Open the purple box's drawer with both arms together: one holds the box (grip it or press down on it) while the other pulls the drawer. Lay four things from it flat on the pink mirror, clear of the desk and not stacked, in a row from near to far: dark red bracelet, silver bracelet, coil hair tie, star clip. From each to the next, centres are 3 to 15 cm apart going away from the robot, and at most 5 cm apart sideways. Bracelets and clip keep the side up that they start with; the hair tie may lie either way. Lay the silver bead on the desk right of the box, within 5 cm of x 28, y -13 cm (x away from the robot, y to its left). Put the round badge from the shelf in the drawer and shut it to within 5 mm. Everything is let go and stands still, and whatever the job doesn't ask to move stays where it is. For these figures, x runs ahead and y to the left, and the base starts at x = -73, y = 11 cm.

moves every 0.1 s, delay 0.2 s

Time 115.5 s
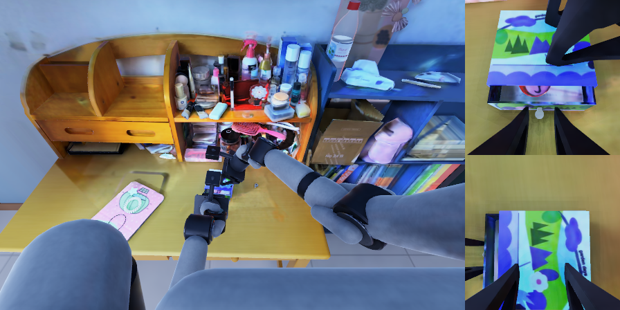C545 R491659375450586506511499599041e555583297 L487665361510564576599499487023e473612242

R503502500 L501501507
R503495500 L501500507
R503488499 L501499507
R513478497 L500499505
R515470495 L499499502
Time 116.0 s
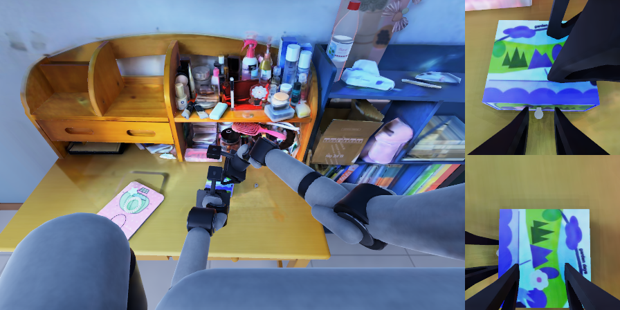C545 R493658375451587507513499599041e557583297 L488665365510564576599499487023e474612246

R524472496 L498498495e505500493
R528477494 L497497490e504501488
R516485495 L498498491
R507488496 L497496484
R502488495 L496490480
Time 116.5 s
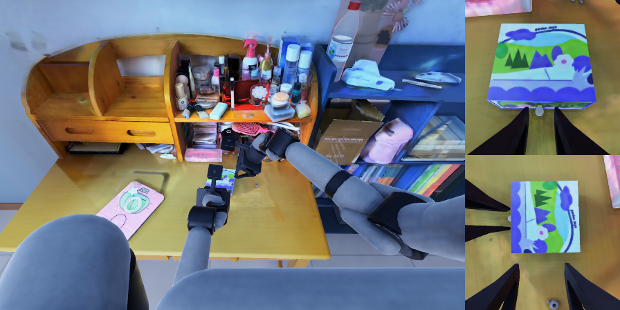C545 R505648375452587508514499599041e569584294 L488664365510564576599500487023e475612245

R501489496 L496493483
R498493496 L499496486
R495494497 L499491488
R493493497 L498490490
R493494497 L498494491
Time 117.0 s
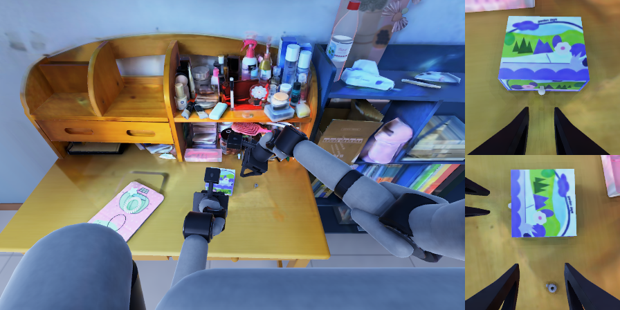C545 R508646374452587508514499599041e573584293 L487660359510564576599500487023e475613239

R493494497 L499495491
R493494497 L500497494
R493494497 L500497494
R493494497 L500496493
R495495498 L500494493
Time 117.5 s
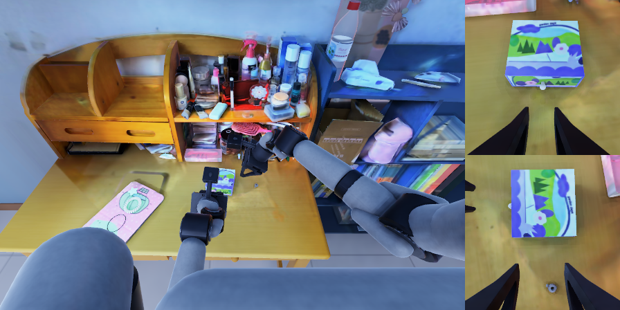C545 R508646374452587508514499599041e573584293 L486656356510564576599500487023e474612236

R497496499 L500496494
R498497500 L500498495
R499498500 L500500496
L500500497
L500500498
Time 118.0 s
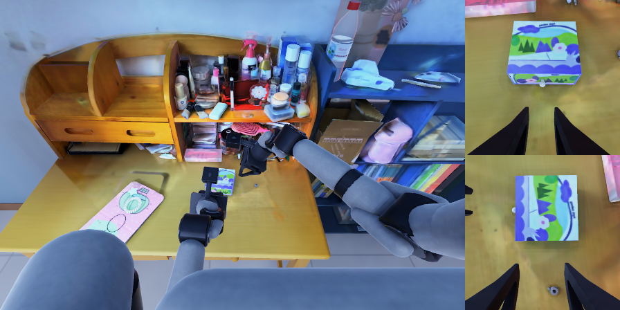C545 R507645373451587507513499599041e573584293 L486655355510564576599500487023e473612235

L500500498
L499500498
L500500498
L500500498
L499500498
L499500498
L500500498
L500500498
L500500498
L500500498
L500500498
L500499498
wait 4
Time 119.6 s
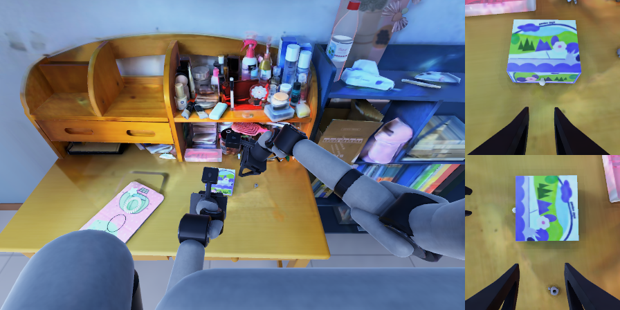C545 R507645373451587507513499599041e573584293 L486655354510564576599500487023e473612235

hold
hold
hold
hold
hold
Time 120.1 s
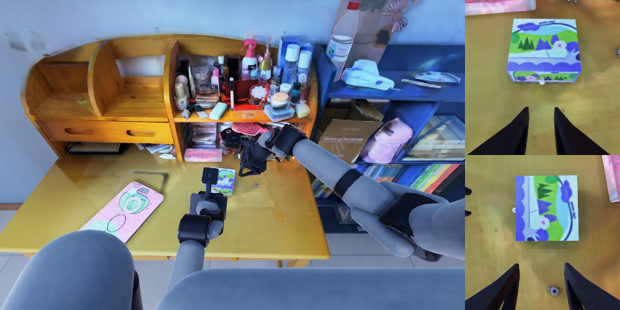C545 R507645373451587507513499599041e573584293 L486655354510564576599500487023e473612235

hold
hold
hold
hold
hold
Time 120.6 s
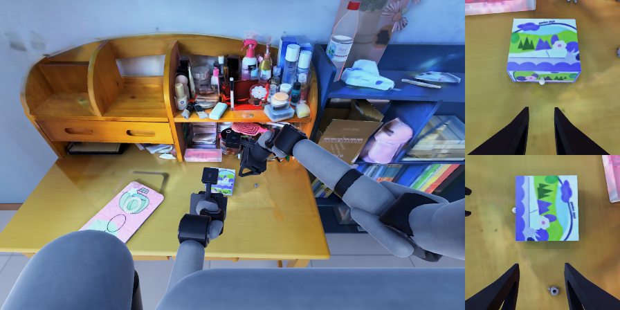C545 R507645373451587507513499599041e573584293 L486655354510564576599500487023e473612235

done
